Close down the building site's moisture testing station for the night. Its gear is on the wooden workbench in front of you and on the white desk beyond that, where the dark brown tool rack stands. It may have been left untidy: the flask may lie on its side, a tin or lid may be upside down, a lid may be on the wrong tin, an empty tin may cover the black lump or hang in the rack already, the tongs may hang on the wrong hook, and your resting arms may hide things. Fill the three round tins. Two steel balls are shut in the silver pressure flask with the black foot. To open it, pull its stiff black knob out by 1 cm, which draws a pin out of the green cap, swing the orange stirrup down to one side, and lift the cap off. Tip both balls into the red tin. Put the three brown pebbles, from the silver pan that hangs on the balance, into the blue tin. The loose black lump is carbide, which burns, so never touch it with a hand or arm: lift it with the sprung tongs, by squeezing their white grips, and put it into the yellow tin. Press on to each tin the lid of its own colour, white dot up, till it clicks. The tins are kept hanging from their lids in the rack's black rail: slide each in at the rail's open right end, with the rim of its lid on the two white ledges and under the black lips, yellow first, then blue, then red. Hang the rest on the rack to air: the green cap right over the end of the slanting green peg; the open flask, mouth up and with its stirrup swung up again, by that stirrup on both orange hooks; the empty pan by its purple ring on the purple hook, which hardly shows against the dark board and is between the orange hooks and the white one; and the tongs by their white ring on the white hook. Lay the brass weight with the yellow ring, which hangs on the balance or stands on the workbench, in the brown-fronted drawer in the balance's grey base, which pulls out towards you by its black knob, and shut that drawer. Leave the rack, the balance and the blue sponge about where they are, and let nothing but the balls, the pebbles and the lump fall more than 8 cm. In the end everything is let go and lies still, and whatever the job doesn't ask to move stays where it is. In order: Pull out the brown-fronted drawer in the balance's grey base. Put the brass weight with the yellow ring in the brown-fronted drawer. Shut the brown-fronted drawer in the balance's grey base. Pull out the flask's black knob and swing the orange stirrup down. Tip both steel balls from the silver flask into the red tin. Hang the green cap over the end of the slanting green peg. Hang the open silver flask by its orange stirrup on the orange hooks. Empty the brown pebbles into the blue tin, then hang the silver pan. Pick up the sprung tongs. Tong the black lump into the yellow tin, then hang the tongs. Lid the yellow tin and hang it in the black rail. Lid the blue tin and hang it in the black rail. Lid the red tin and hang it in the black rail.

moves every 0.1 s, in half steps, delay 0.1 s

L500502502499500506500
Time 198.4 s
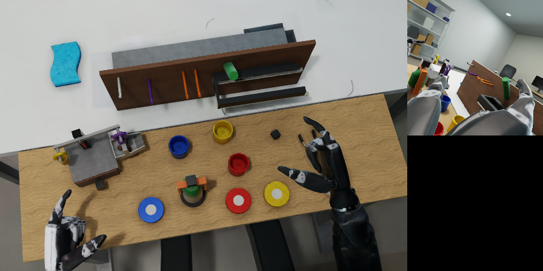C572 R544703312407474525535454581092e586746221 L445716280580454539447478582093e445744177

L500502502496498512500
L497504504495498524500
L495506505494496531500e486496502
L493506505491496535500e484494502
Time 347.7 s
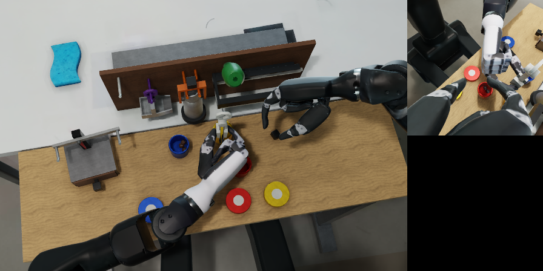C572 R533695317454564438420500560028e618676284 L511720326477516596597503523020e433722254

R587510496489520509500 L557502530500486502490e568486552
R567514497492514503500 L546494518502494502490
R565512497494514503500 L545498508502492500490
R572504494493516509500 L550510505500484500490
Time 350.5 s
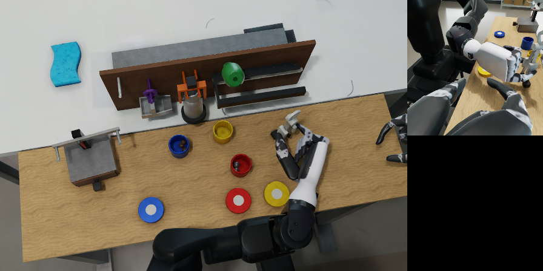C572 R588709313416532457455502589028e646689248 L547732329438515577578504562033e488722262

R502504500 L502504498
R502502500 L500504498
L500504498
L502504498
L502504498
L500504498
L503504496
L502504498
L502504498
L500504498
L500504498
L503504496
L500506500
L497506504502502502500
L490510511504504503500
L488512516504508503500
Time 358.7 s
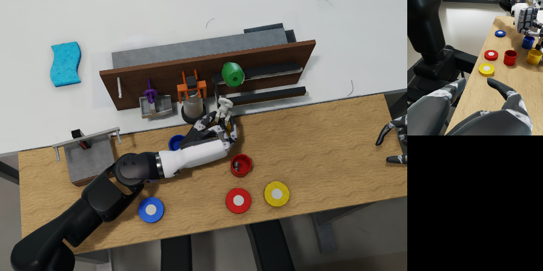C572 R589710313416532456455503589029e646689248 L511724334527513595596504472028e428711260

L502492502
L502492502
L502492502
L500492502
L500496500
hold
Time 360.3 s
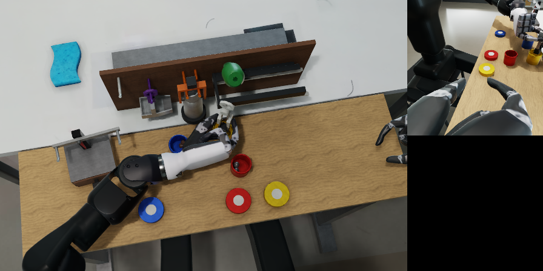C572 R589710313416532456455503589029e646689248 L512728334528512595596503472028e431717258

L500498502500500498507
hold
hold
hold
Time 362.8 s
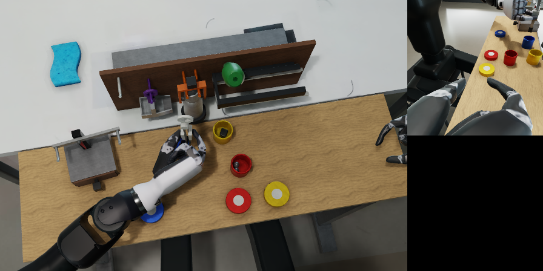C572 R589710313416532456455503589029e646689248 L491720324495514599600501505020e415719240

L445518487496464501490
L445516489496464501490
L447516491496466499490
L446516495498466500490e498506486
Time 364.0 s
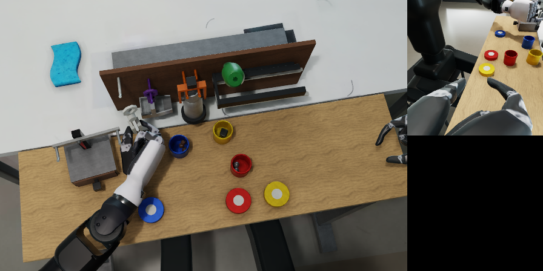C572 R589710313416532456455503589029e646689248 L464728331451518585587503550020e415722234

L490502517
L490502515
L490502513502498500490
L490500513
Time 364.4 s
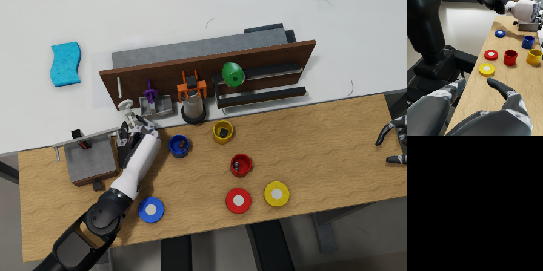C572 R589710313416532456455503589029e646689248 L462729335450517585586503550020e415722235

L492502513e498492512
L492500513
L495500507
hold
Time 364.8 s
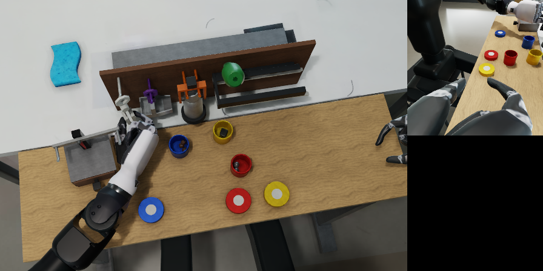C572 R589710313416532456455503589029e646689248 L460729337450517585586502551020e415721237

hold
hold
L500502502498500500490
L499504504
L499506510497500495490
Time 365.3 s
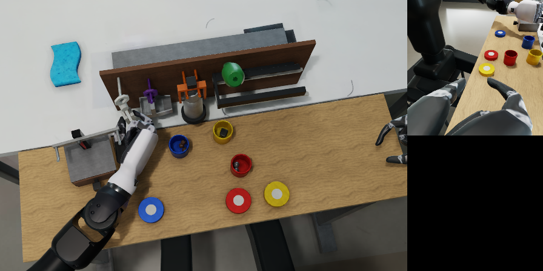C572 R589710313416532456455503589029e646689248 L460730337450518585586502551020e415721237

L498510514495500493490
L500508516495500493490
L500504514495500493490
L501500510
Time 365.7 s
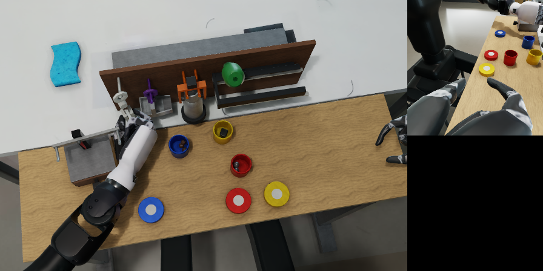C572 R589710313416532456455503589029e646689248 L459732339451523584586501551020e416721238

L501502510495502495490
L500504512489502494490
L499500510489502494490
L499500508488502496490
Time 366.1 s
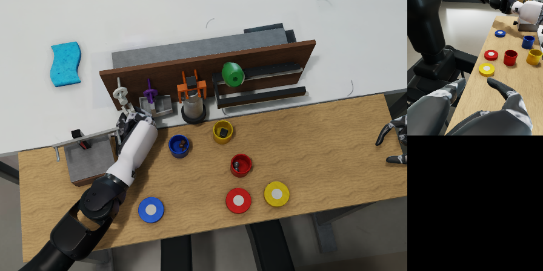C572 R589710313416532456455503589029e646689248 L460733341453530583587499549020e416720240

L499502504490502497490
L498504502492500499490
L496504499
L496504497
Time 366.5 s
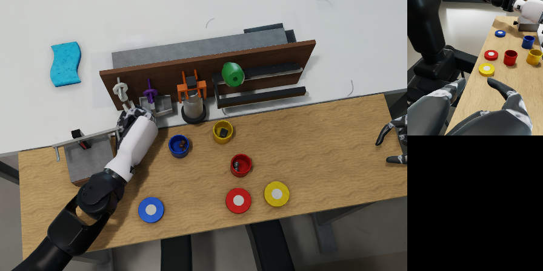C572 R589710313416532456455503589029e646689248 L460733342455536582588500548020e416719241

L498504498
L498506498
L498506498
L496506497
L498506500
L498504500
L498504498
L498504498
L498504498
L498506498
L496506497
L498504500
L498504500
R496502497501498494500 L498504500500500500532
R493506495504498488500 L498504500500500500532
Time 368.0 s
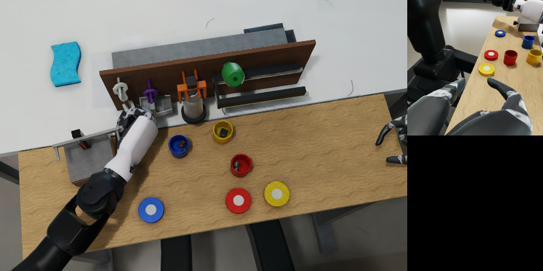C572 R589710313416532456455503589029e646689248 L460733342455536582588500548022e416718241

R485508492509494479500 L498502500500500502520
R481512491512490469500 L498502500500500502505
R477508491515488466500 L501500490
R475502493517488466500e501480508 L504496482
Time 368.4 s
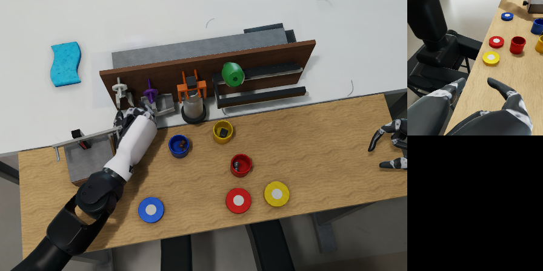C572 R586714311425548454451507587029e646686248 L460733342455536582587500548041e415718241

R473502490517488466540e501482510 L509490465
R471506490514488468540 L511488451
R471506490516486470524 L509488435
R473504492518486470510 L506490426498504500500e463484459
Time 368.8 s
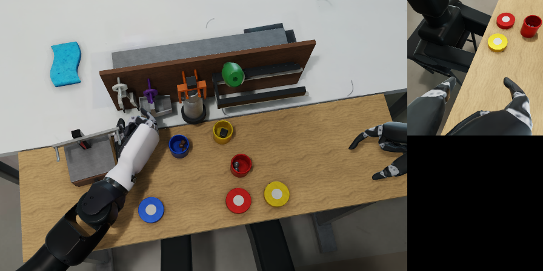C572 R581718308444569455447512584066e646683250 L462730335455535582588500548041e413718238

R480498497513490482505 L502496444e468480471
R482496498514490486500 L491494444499504504500
R484504498518488484500 L487490434500506502500
R479504491516486484500 L485492429500506502500
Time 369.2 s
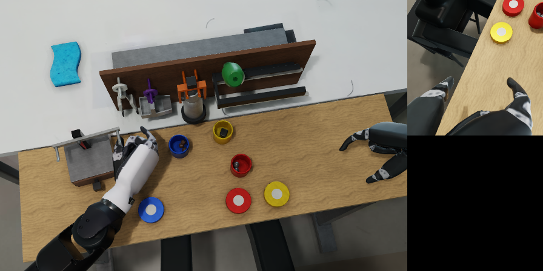C572 R577720307460582459441511580071e646680253 L462727322458535584589501545041e406714229

R481504493516486486500 L471492431500506502500
R478504495518486486500 L462486434498506502500
R478506495520486487500 L456484436497506504500
R477506493518484488500 L454480437499506504500
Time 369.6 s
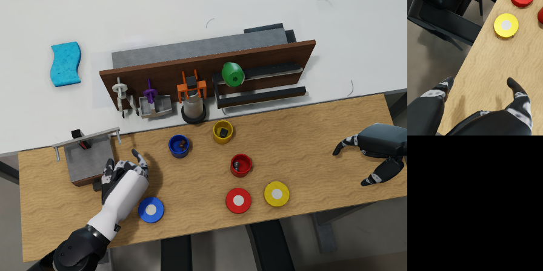C572 R574722306472589465437509577071e645680254 L457725311461536585591502541041e399709220

R477506493518484488500 L454482435499506504500
R477506493518486486500 L452482435
R477506493518486486500 L457482434498504502500
R477506493518484488500 L463484430498504502500
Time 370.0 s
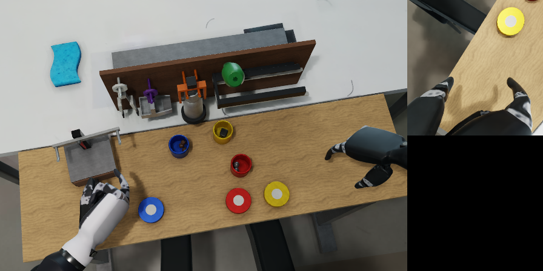C572 R571724304484595475430508571071e644680256 L449720299464535587593502537041e391698207

R477506493518484488500 L465486429497504504500
R475506491520484489500 L472488426
R475506491519482491500 L476488424497502504500e494442428
R477506491517482492500 L483490429497504504500e499452431
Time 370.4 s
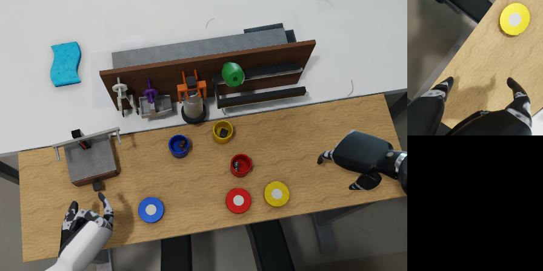C572 R568727302497599488423505563071e643681258 L443715285467534588594503534041e387684194

R475508491521478495500 L486496440
R471510490525472495500 L487500450
R472514484525470493500 L494502469
R472518482525470493500 L498504486e505508475
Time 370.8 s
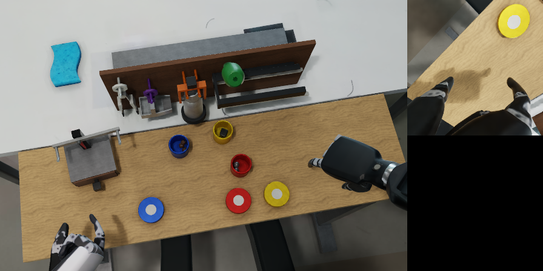C572 R564728302503600504415500552071e642683259 L441714276467534588594504534041e387677186

R470518482523470495500 Le507524475
R472520480523470495500 L501504496
R472518482523470495500e493532493 L503504496
R472520480523470495500e493534493
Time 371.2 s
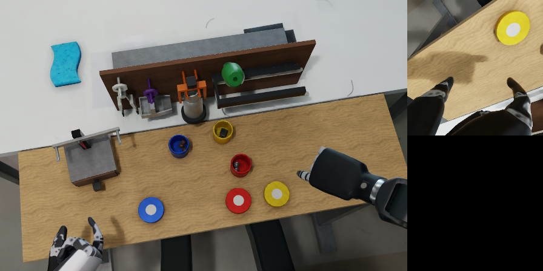C572 R560731300506597524406497534071e641686258 L441714275467534588594505534041e388679183

R472522480521470497500 Le509524481
R473522478520468499500 Le509530477
R476520481520468501500
R478520481518468502500
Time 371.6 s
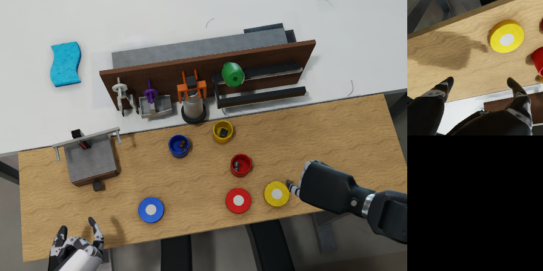C572 R555734298500590543401495511071e640691257 L441714276467534588594505534041e389682181

R480522483518468502500
R482524485518468500500 Le508520485
R482524483516468500500e501488506 Le508522485
R482520485518468502500e500482512
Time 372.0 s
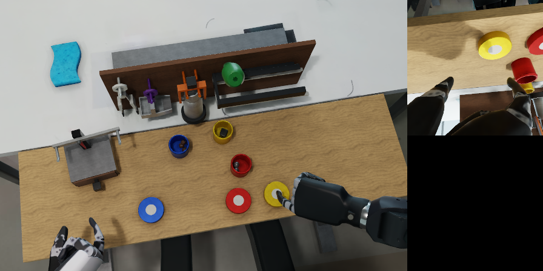C572 R550739292485583553402493483071e641692255 L441714275467534588594505533041e390683180

R484504502524470503500
R483502508524472503500
R490510497512482500500
R492514497506488499500e493484521 Le505516491
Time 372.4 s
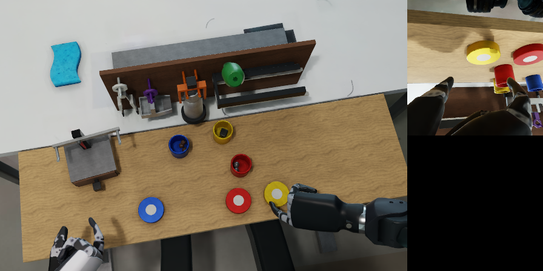C572 R547740292474575561406495466071e640691257 L441714275467534588594505534041e390685179

R490514499506488501500e491480525 Le508518489
R490500515512488502500
R489492521512492502500
R493506509504496501500
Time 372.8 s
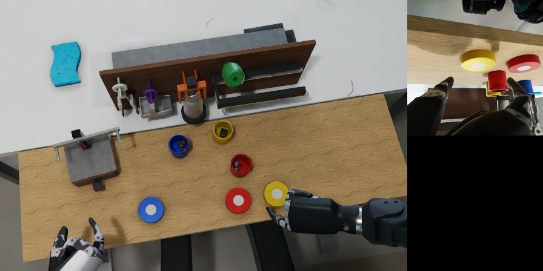C572 R546743292469572562409497458071e639690259 L441714275467534588594505534041e391687177

R491512505
R494512503502498500500e492494515
R494506499e494490513
R495492507
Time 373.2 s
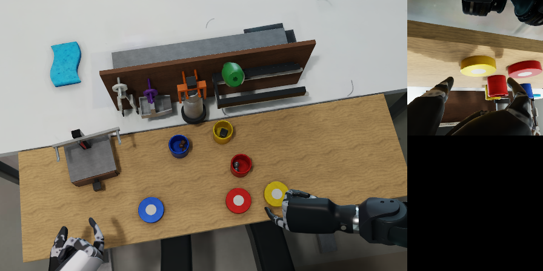C572 R545747291469573561410498457071e638690261 L441714275467534588594505534041e391687177

R495488509
R497494504
R497496504
R500496502
R500496502
hold
R498498502
R498498502
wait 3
R495510507
R492520511
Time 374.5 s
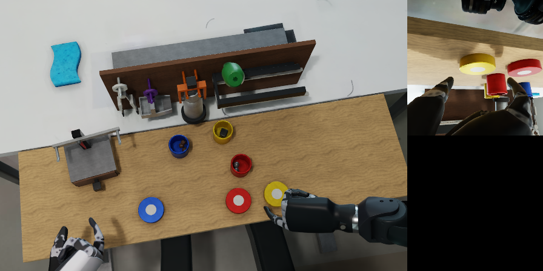C572 R545746293468571562410498456072e637690262 L441714275467534588594505534042e391687177

R491524509
R492516503
R494514501
R494516499e490500511
